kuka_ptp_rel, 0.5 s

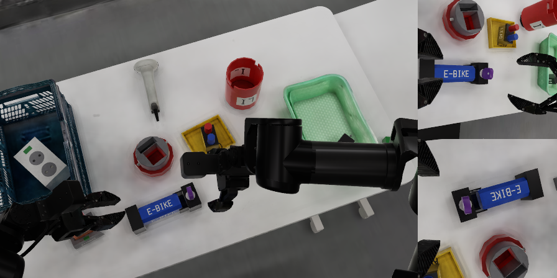R joints -58 -49 80 -115 -37 60 22, 399 -123 112, 14 32 -94, 97 -25 6, 83. L joints -28 51 -45 -107 16 28 -53, 409 100 159, 5 -70 -72, -100 -7 0, 25. Camera 129 -21 1166, 34 -12 -93, -34 -94 0

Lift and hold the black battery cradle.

R: PTP_REL {A1 -5.13, A2 6.47, A3 8.52, A4 8.37, A5 7.61, A6 -6.48, A7 10.09}
R: GRIP(84.2)
L: GRIP(26.1)
